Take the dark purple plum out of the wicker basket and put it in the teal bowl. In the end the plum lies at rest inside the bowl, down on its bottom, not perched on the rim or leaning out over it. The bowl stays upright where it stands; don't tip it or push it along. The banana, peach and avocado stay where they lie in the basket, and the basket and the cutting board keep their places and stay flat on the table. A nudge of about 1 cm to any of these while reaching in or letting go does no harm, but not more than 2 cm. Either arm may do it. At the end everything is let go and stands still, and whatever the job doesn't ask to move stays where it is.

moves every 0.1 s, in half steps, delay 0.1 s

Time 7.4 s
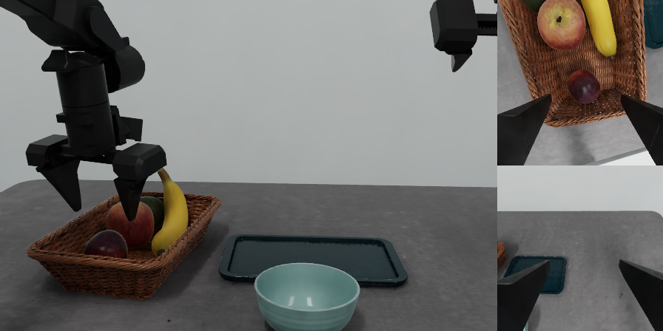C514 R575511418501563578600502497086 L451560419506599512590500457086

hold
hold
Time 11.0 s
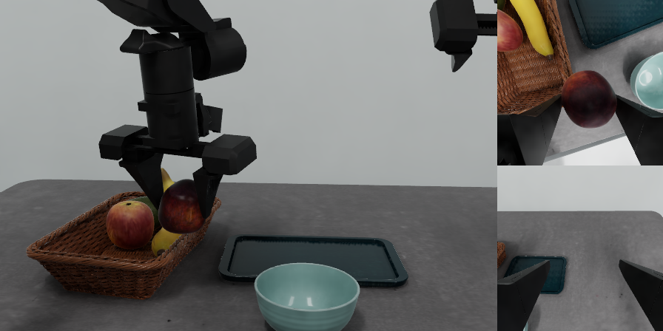C514 R575511418501563578600502497086 L484555402506599513590501456060

L600506450
L598508452
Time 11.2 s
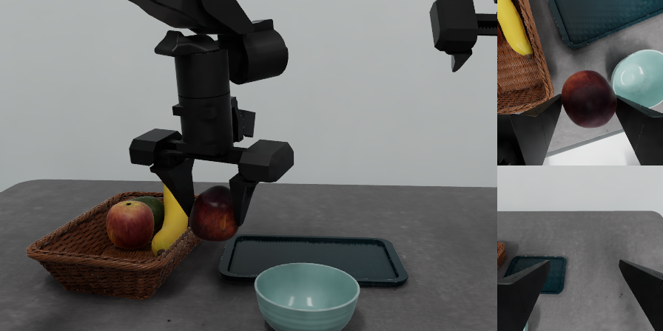C514 R575511418501563578600502497086 L492555399506599513590501456060

L598512452
L600514452
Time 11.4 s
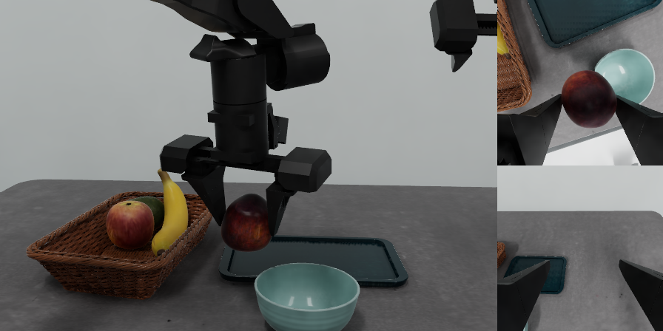C514 R575511418501563578600502497086 L504557392505599514590501456060

L578516460
L557516473
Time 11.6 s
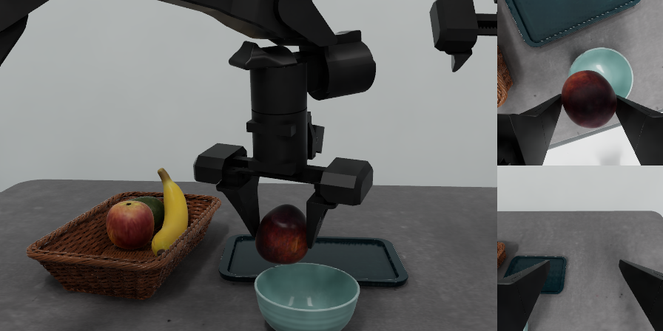C514 R575511418501563578600502497086 L511558389505599514590502456060

L528508489
L510502498
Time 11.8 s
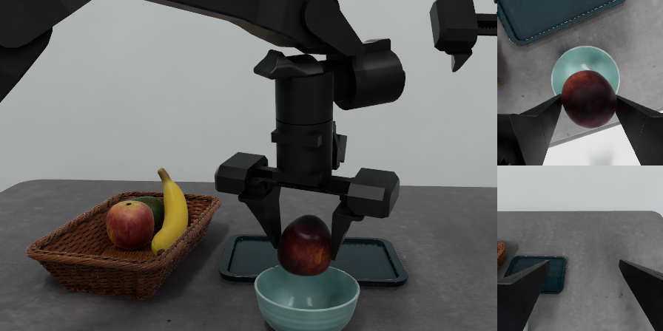C514 R575511418501563578600502497086 L516560386505599514590502456060

hold
hold
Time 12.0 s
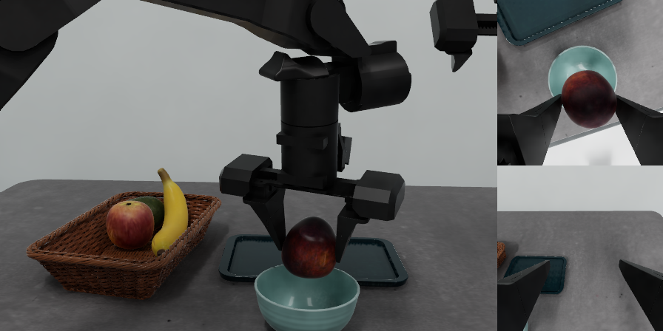C514 R575511418501563578600502497086 L516560386505599514590502456060

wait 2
L503512512
L507528522
L507550520
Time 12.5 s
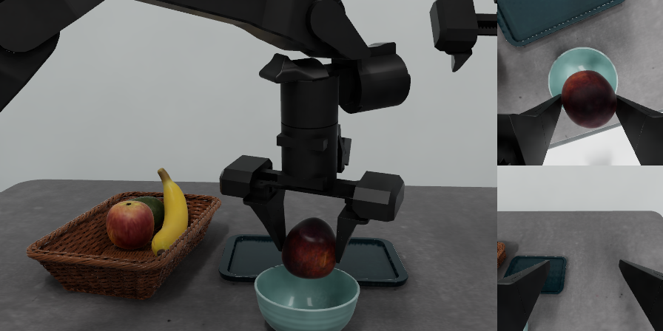C514 R575511418501563578600502497086 L517561388505599514590502456060

L504564510
L500564502
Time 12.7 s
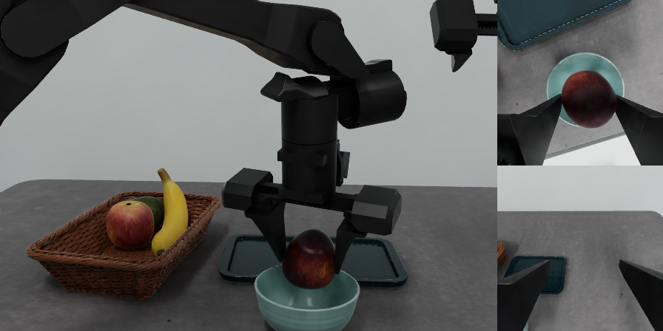C514 R575511418501563578600502497086 L517569390505599514590502457060

L500556500
L500538500
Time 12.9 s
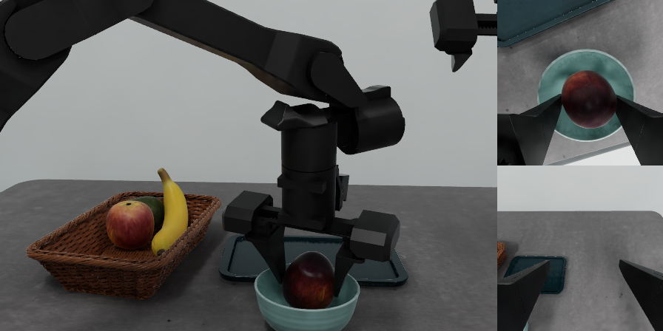C514 R575511418501563578600502497086 L517574390505599514590502457060

L500526500
L500512500
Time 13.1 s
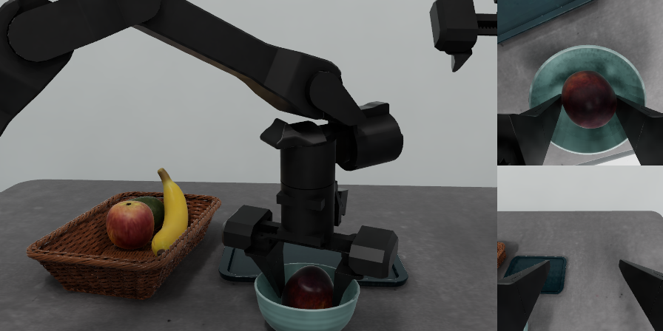C514 R575511418501563578600502497086 L517577390505599514590502457060

L500506500
hold
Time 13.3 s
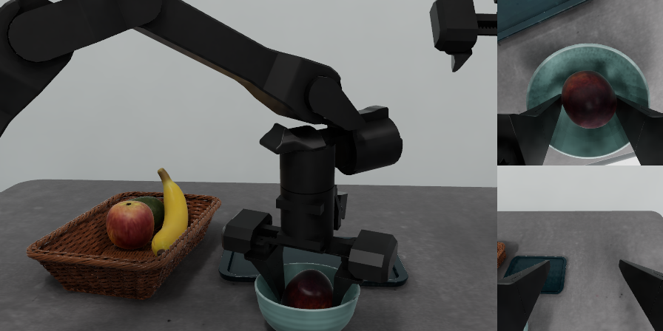C514 R575511418501563578600502497086 L517578390505599514590502457060

hold
L500502500500500500514
L498502500498500500512
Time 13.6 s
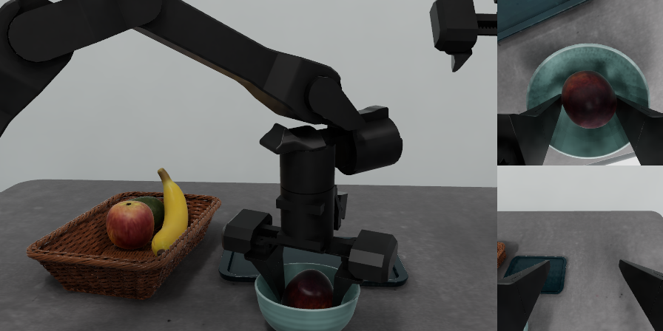C514 R575511418501563578600502497086 L517578390505599514590502456063

L498502500498500500508
hold
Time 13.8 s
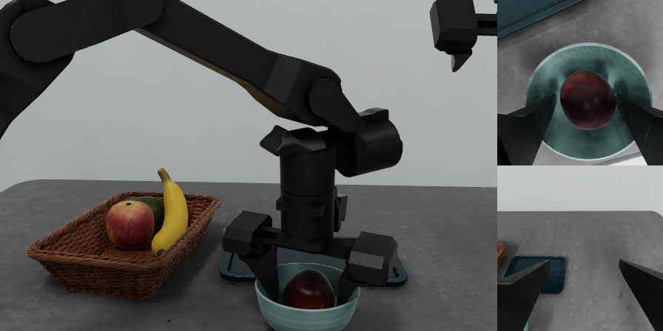C514 R575511418501563578600502497086 L516578390505599514590502456071

hold
hold
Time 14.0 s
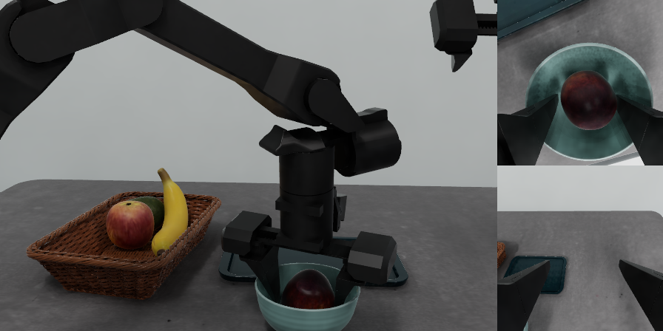C514 R575511418501563578600502497086 L516578390505599514590502456071

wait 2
L500482502
L502466500
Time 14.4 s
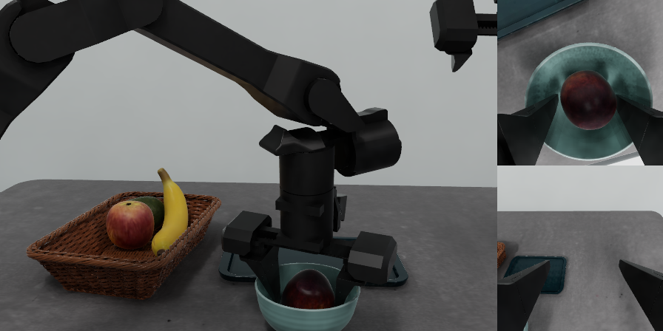C514 R575511418501563578600502497086 L517578390505599514590501456071

L500444500
L500432500
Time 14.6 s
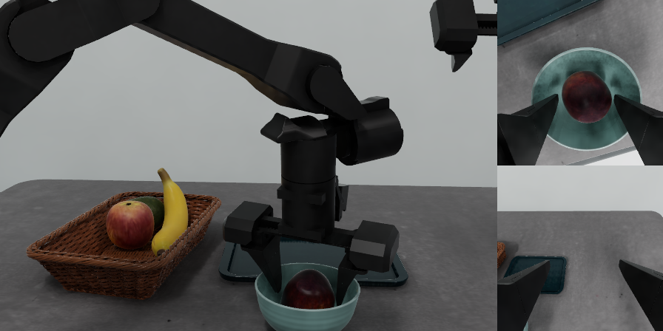C514 R575511418501563578600502497086 L517572390504599513590502456071

L500424500502500500516
L500424500502500500516
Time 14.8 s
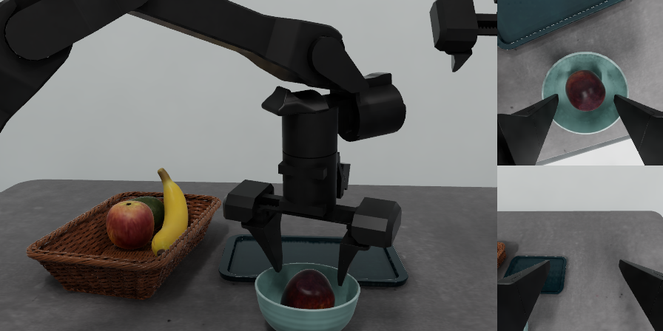C514 R575511418501563578600502497086 L517565390505599514590502456079

L500438500500500500507
L500452502
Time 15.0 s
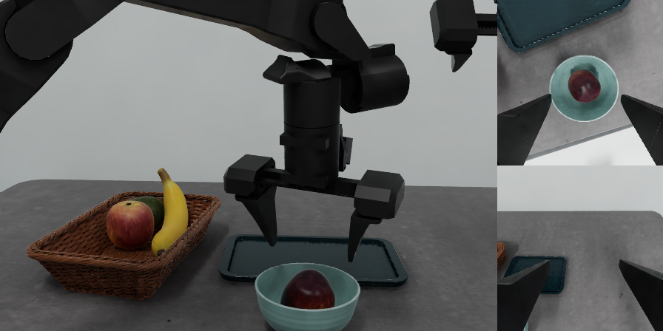C514 R575511418501563578600502497086 L518557390505599514590502456086

L500478500
L500494500
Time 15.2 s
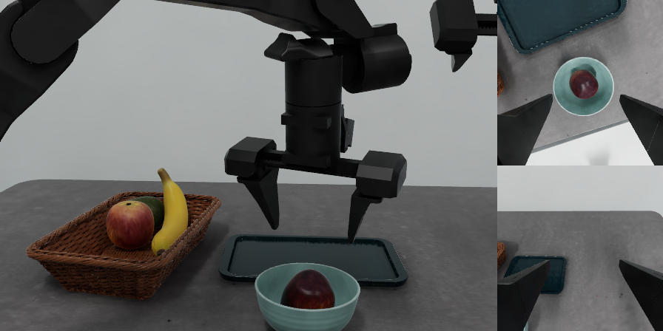C514 R575511418501563578600502497086 L517555390505599514590502456085

hold
hold
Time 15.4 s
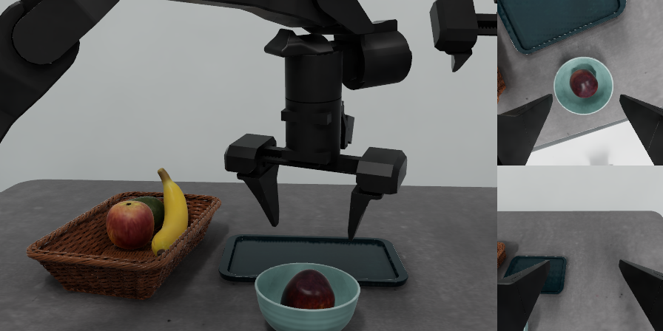C514 R575511418501563578600502497086 L518555390505599514590502456085

hold
hold
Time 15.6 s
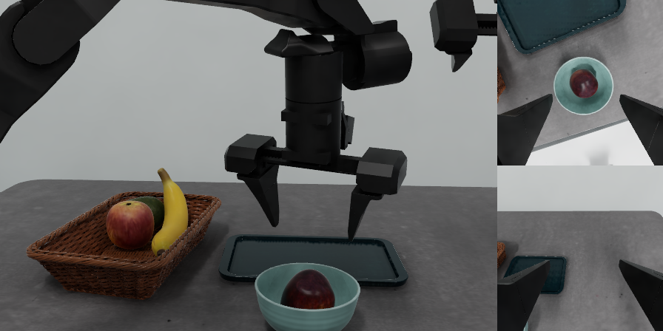C514 R575511418501563578600502497086 L518555390505599514590502456085

hold
hold
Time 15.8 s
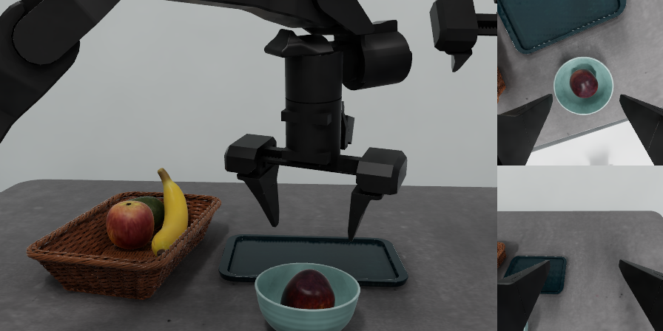C514 R575511418501563578600502497086 L518555390505599514590502456085

hold
hold
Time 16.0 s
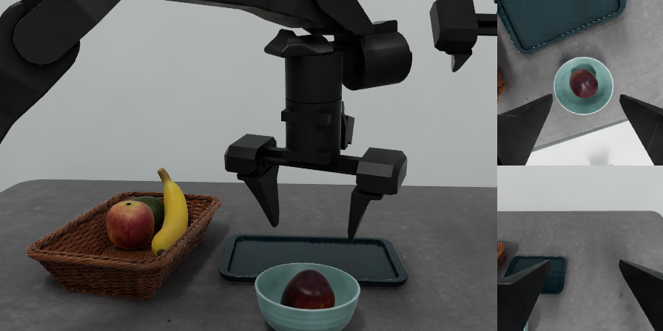C514 R575511418501563578600502497086 L518555390505599514590502456085

hold
hold
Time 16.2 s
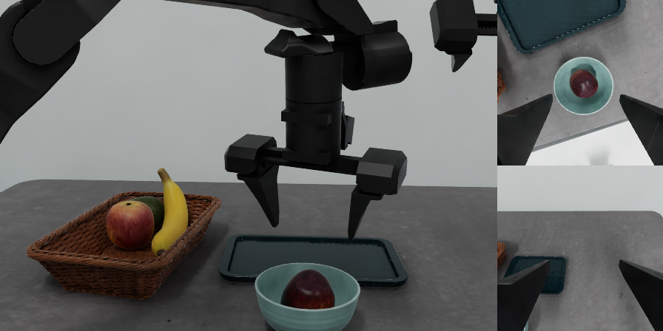C514 R575511418501563578600502497086 L518555390505599514590502456085

hold
hold
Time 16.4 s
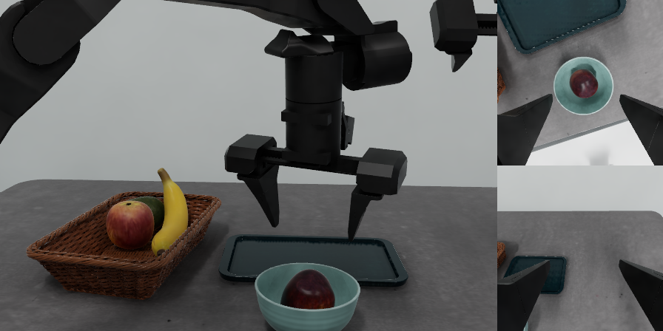C514 R575511418501563578600502497086 L518555390505599514590502456085

done
